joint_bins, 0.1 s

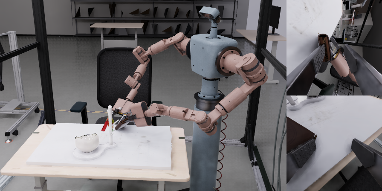R joints -41 46 8 -88 20 23 48, 553 -282 17, 67 40 -62, 51 -86 1, 82. L joints 39 97 -10 -59 154 -16 65, 499 -159 109, 47 -79 -39, 20 -33 92, 43. Camera 1022 1619 933, -32 -88 -34, -94 34 0

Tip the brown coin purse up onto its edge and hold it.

130 128 125 130 132 124 127 255 128 128 129 129 128 129 128 131
